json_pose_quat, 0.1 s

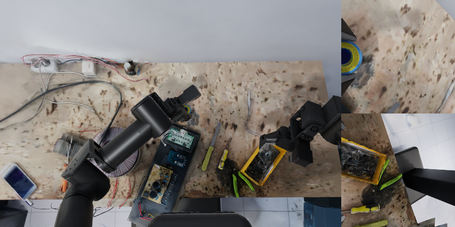R 267 -328 177, -46 25 -85, 38 92 7, 106. L 462 -24 71, 23 -43 -88, -86 -51 3, 48. Camera 212 39 1026, 24 0 -97, 0 -100 0
{"right": {"position": [0.267, -0.328, 0.177], "rotation": [0.262, -0.178, -0.945, -0.084], "gripper": 0.106}, "left": {"position": [0.462, -0.024, 0.071], "rotation": [0.134, 0.844, -0.476, 0.209], "gripper": 0.048}}

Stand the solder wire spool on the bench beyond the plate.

{"right": {"rotation": [0.262, -0.178, -0.945, -0.083], "gripper": 0.107}, "left": {"position": [0.435, -0.063, 0.063], "rotation": [0.130, 0.831, -0.500, 0.204], "gripper": 0.033}}
